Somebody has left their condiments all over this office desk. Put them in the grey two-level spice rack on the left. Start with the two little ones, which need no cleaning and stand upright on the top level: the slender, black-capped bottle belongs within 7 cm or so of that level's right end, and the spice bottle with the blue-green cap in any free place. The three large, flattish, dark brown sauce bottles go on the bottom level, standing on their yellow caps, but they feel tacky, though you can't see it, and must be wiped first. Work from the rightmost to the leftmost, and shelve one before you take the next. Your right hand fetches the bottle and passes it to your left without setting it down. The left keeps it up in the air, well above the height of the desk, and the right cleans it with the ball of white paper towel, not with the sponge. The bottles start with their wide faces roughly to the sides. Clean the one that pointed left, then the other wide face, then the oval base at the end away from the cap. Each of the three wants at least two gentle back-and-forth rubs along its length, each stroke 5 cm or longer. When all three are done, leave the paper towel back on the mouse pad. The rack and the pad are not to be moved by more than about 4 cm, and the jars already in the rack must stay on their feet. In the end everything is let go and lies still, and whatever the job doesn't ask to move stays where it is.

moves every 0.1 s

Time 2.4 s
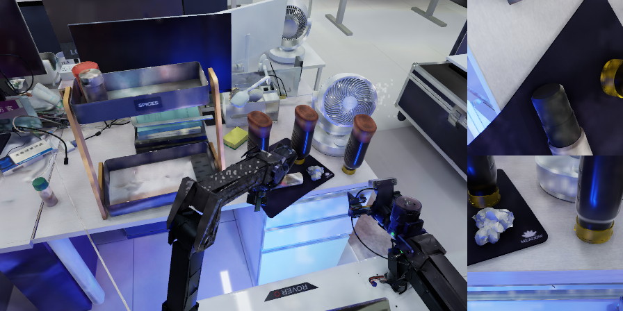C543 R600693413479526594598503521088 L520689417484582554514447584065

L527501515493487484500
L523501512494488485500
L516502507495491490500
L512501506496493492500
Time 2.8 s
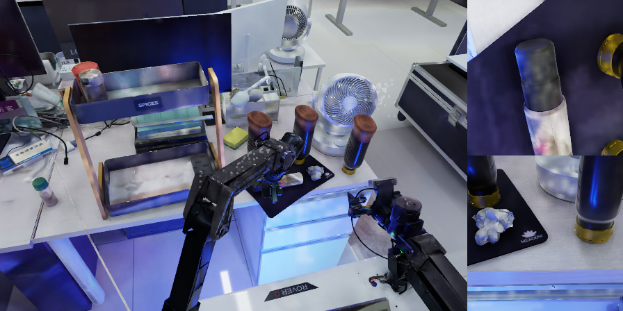C543 R600693413479526594598503521088 L529690422493587548494452587065

L511500506496494493500
L510500505496494493500
L507500504497495495500
L505500502497496497500
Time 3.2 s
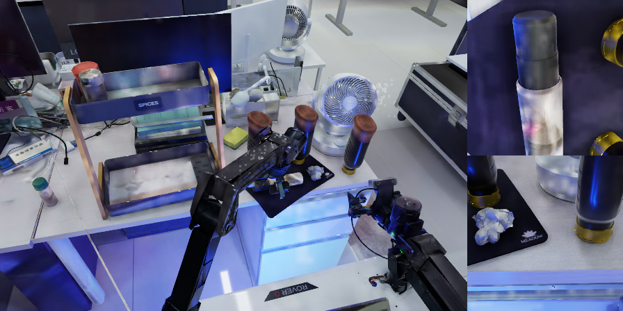C543 R600693413479526594598503521088 L534690425498589545484455588065

L504500502498497497500
L504500501498497497500
L504500502498497497500
L504499502498496497500
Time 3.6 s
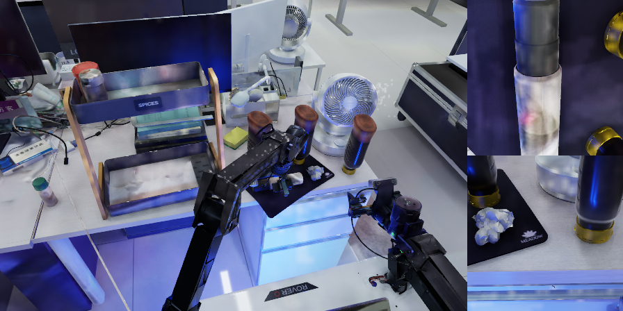C543 R600693413479526594598503521088 L536690427501590544479458588065

L502500501498497498500
hold
L497500498
L497499498
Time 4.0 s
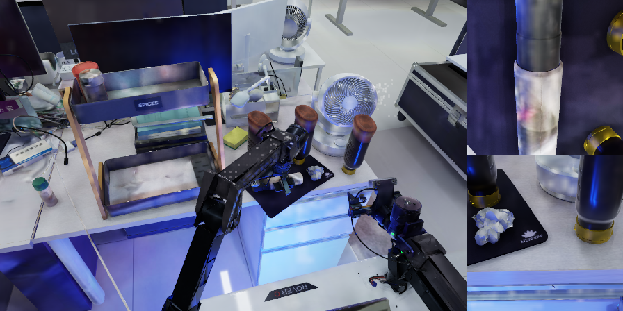C543 R600693413479526594598503521088 L537690427502590543477459588065

L498499498
L498499498
L498499498
L498499498
L498499498
L498499499
hold
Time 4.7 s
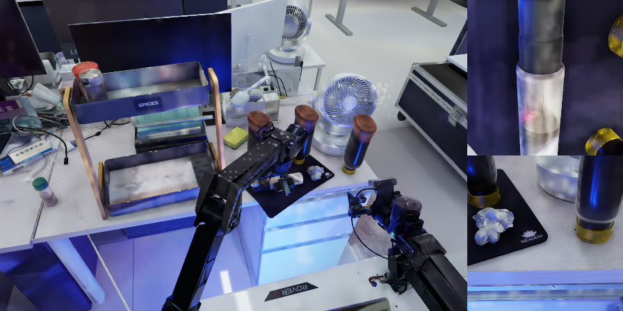C543 R600693413479526594598503521088 L537690427501591542477459588065

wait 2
L500509505
L501519511500501501500
L503530517
L503536518
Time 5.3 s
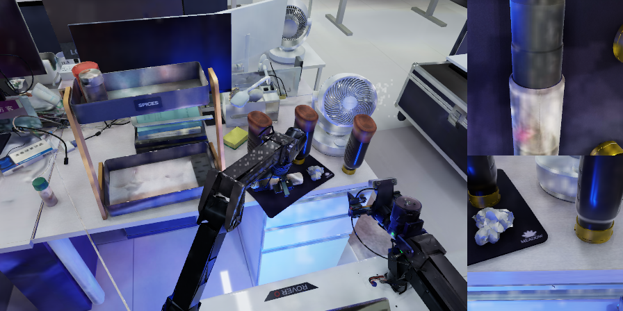C543 R600693413479526594598503521088 L537697431501591542477459588065

L503525513
L504521511
L504520511501502499500
L503517510
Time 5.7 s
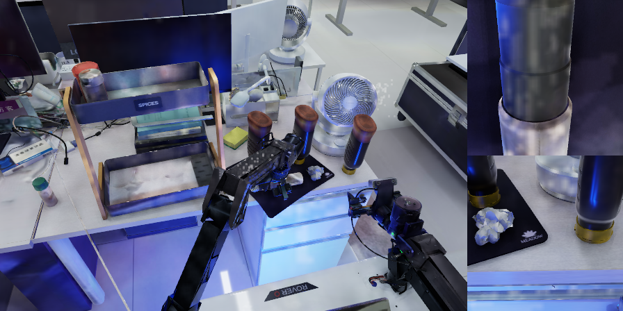C543 R600693413479526594598503521088 L538706435501591542477459588065

L501514508
L501513507
L502513506
L502510504
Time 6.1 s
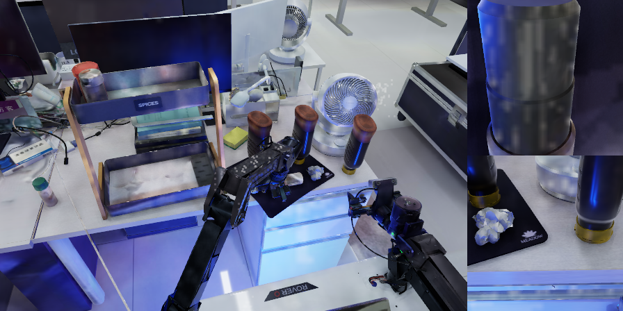C543 R600693413479526594598503521088 L538710437501591542477459588065

L502508504
L501507504
L501508505
L501508505
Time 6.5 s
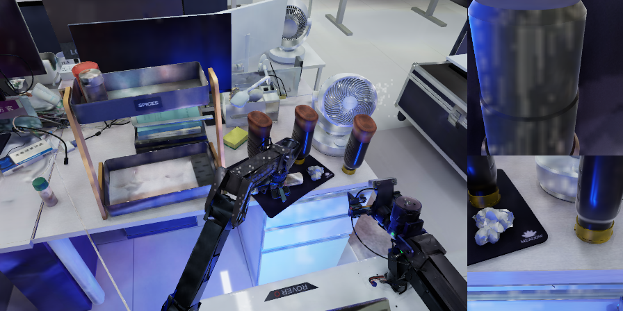C543 R600693413479526594598503521088 L538712438501591542477459589065

L502509505
L502508504
L501507503
L501508503
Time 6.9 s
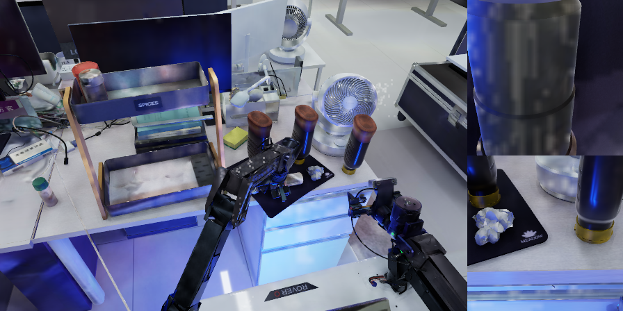C543 R600693413479526594598503521088 L538712439502591542478459589065

L502508502
L502507502
L501508503
L501508503
L502508502
L502508502500501500460
L501508503500501500460
L500506502500501500460
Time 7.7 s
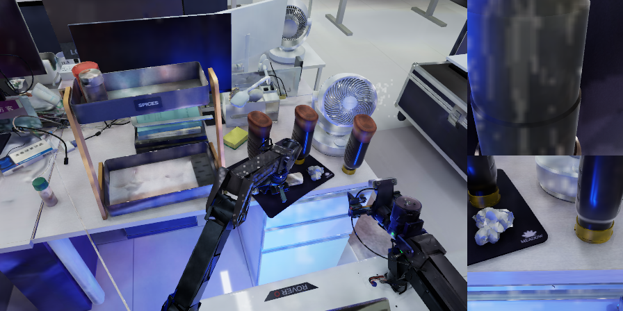C543 R600693413479526594598503521088 L538714439502591542478459589033

L500504500500501500467
L500503500500501501468
L500503500500501501468
L499504500
L499503500
L499503501
L499503501
L498491494
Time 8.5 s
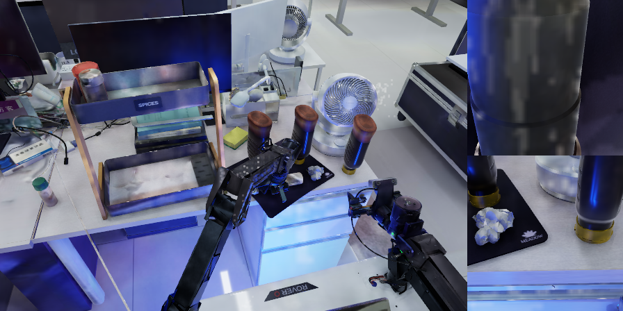C543 R600693413479526594598503521088 L538714439502591542478459589033

L498478488
L493460482501502504490
L492443483504503505490
L484440491508506510490
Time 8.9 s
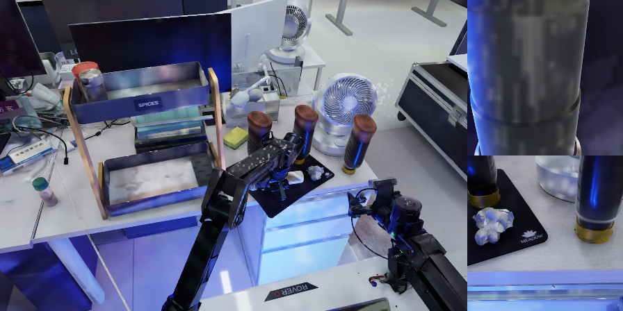C543 R600693413479526594598503521088 L536701432499591542483459589033

L477446498509509515490
L472452502509510519490
L472452502510510519490
L472449502510511519490
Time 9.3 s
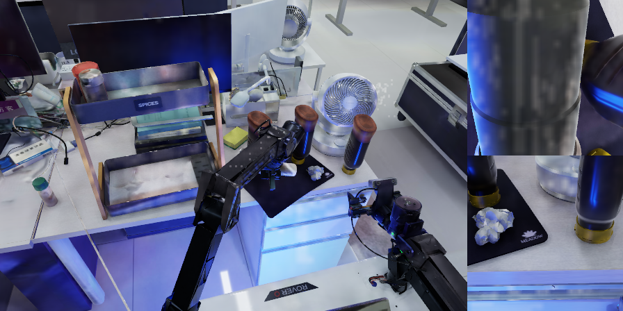C543 R600693413479526594598503521088 L527685432486585550505450586033

L472448502511511519490
L472449502510510519490
L471450502510510520490
L471450502510510520490
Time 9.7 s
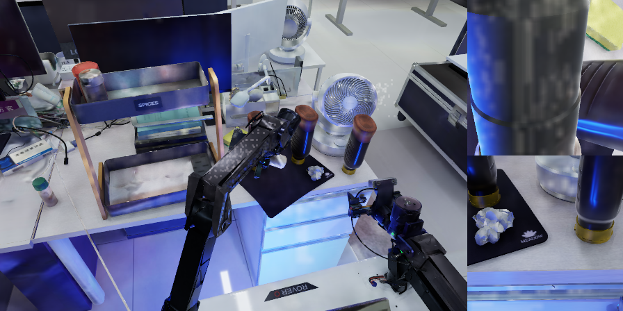C543 R600693413479526594598503521088 L518668432477576561529446579033

L471448502511510520490
L471449502511510520490
L472450502511510520490
L472449502511509519490
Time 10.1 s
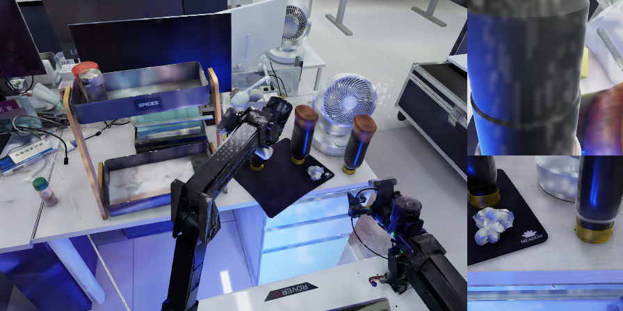C543 R600693413479526594598503521088 L508652431471564571552448568033

L472448503511509519490
L472448502511509520490
L472448502512509520490
L473448502512509519490
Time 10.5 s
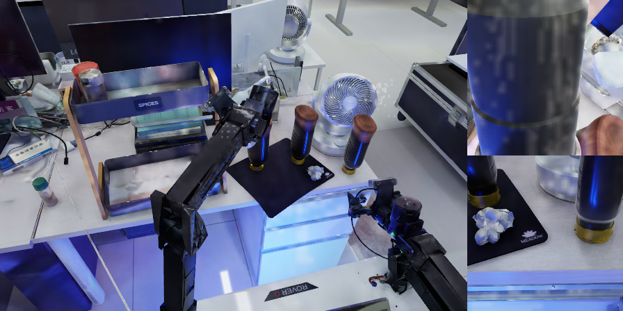C543 R600693413479526594598503521088 L498636431469549581572456554033

L474447502512509519490
L474447501511509519490
L475448501511510519490
L476448500511511518490
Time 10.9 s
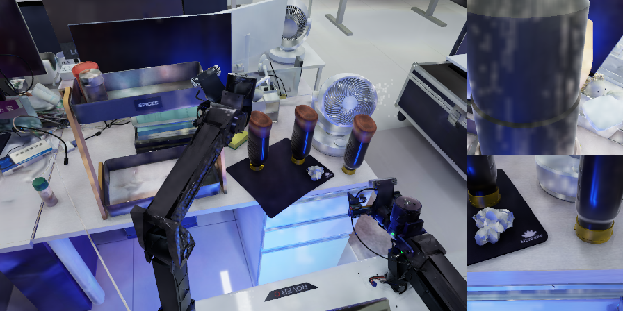C543 R600693413479526594598503521088 L488620431470533589587470540033

L477448500511511518490
L478447500511511518490
L479446500511512518490
L480447499512511517490
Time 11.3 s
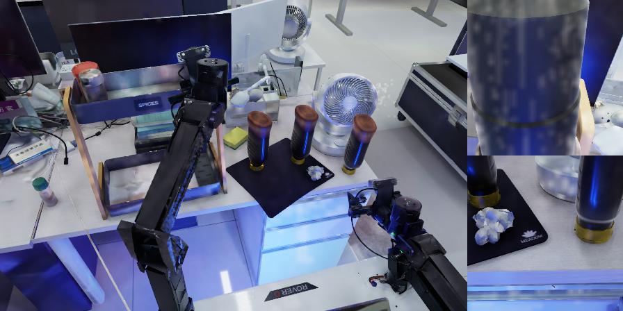C543 R600693413479526594598503521088 L479605432477520595596488526033

L482448498512511516490
L486457498510509513490
L491464498509507510490
L497477499506504506490
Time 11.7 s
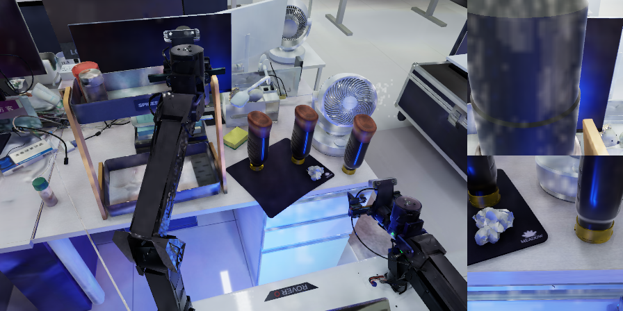C543 R600693413479526594598503521088 L473593431484510598599500516033

L501486500505503502490
L502491501504502501490
L501491500504501500490
L501489500504500500490
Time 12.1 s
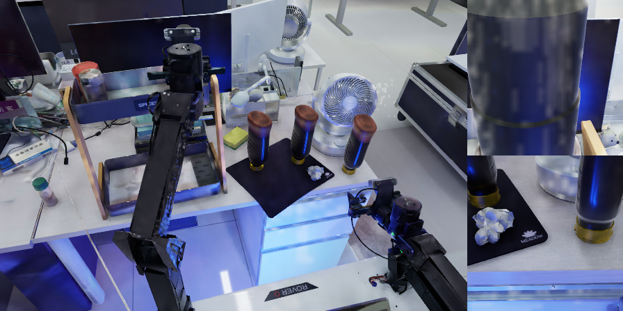C543 R600693413479526594598503521088 L473593431485510598599502515033

L501490500504500500490
L500489500505500500490
L500489499505500500490
L500489499505500500490
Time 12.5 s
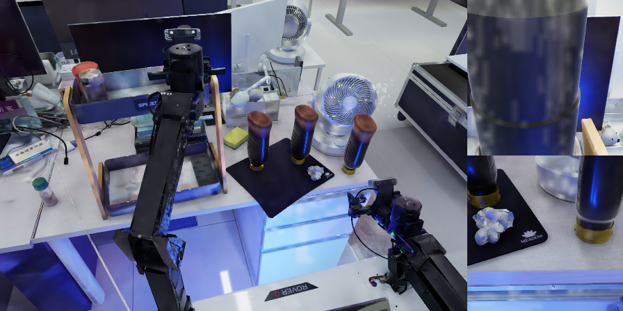C543 R600693413479526594598503521088 L473593432485511598599502515033

L500487499505500500490
L500487499505500499490
L500487498505500499490
L500488499505500500490
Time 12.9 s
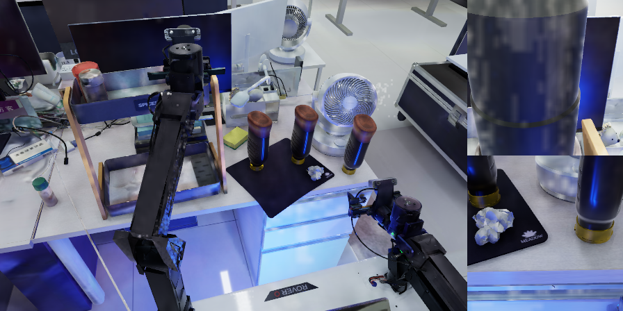C543 R600693413479526594598503521088 L473593432485511598599502515033

L500488499505500500490
L500488499505500499490
L500488499505500499490
L500488499505500500490
L500488499505500500490
L500488499505500499490
L500488499505500499490
L500488499505500499490
L500488499505500500490
L500488499505500500490
L500489499505500500490
L500490499504500500490
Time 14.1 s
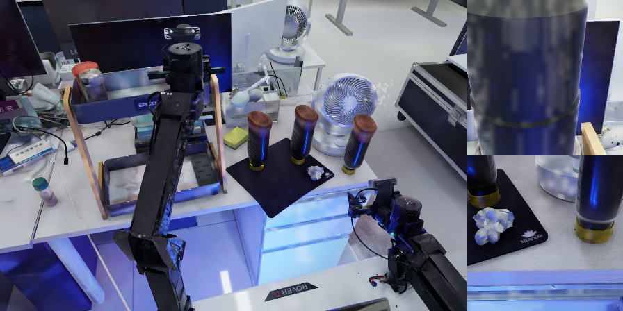C543 R600693413479526594598503521088 L473592432485510598599502515033

L500491499504500500490
L500491499504500500490
L498492512504500500490
L496492525503500500490
L496494536503501500490
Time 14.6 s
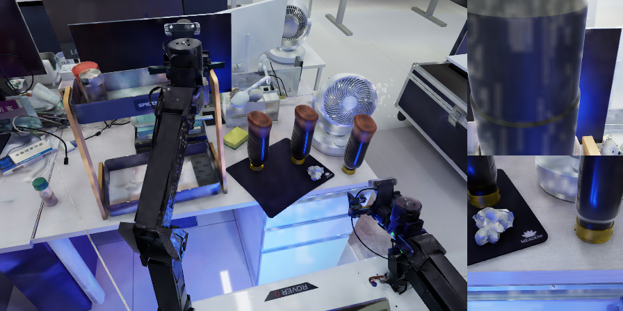C543 R600693413479526594598503521088 L472592438485508599599502515033

L495498538
L496497535
L497505530501501500490
L498515526499501499490
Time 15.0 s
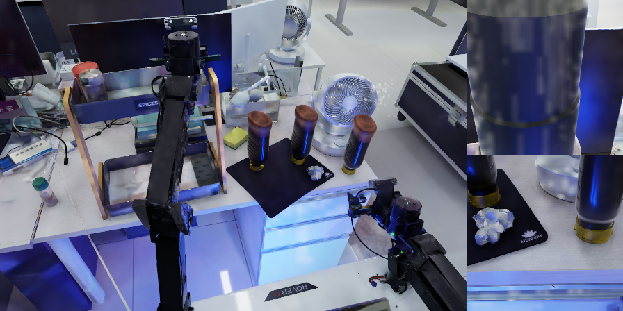C543 R600693413479526594598503521088 L469596452484511598599502515033

L499514521499501499490
L499515513499501499490
L499514506499501499490
L500511503
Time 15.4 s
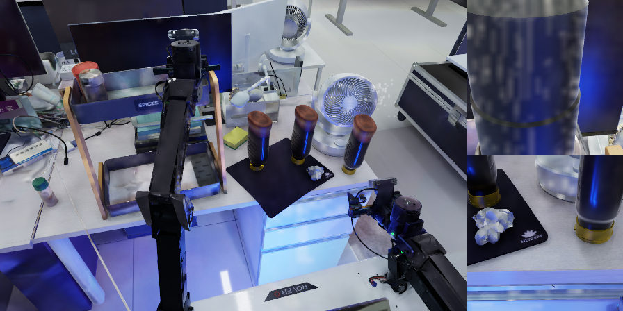C543 R600693413479526594598503521088 L469607457485519597599503515033

L500500501503501499490
L500494499505500499490
L500495497505500499490
L500497498505500499490
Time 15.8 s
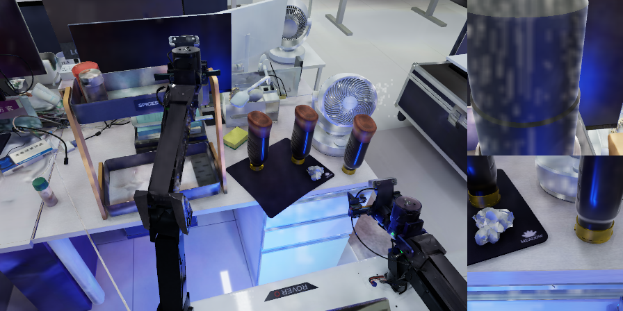C543 R600693413479526594598503521088 L469610457485518597599502514033

L500497499504500499490
L500499499503500499490
L500502499
L500505499
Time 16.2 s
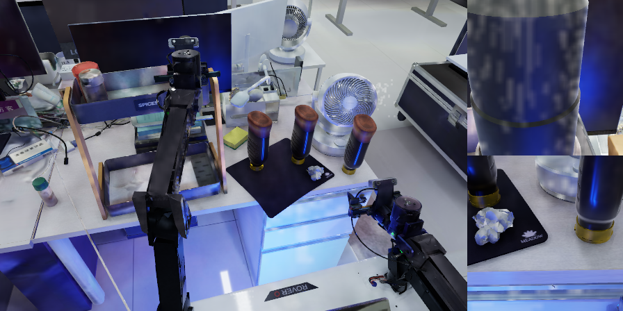C543 R600693413479526594598503521088 L469610457485515598599501515033

L500507500
L500508501
L501508501
L501508501
